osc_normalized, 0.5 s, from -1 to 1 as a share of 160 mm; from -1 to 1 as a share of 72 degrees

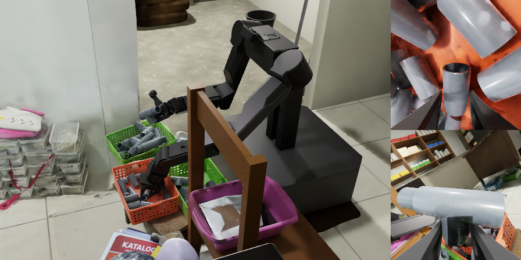R 500 -73 253, 69 70 17, 65 -50 -57, 36. L 601 140 22, 37 -15 -92, -91 16 -39, 36. Camera 859 1489 1279, -28 -78 -56, -94 34 0

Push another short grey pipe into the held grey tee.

[-0.007, 0.002, 0.008, -0.006, -0.027, 0.001, 0.99, -0.022, 0.025, 0.042, -0.013, 0.006, -0.001, 1.00]
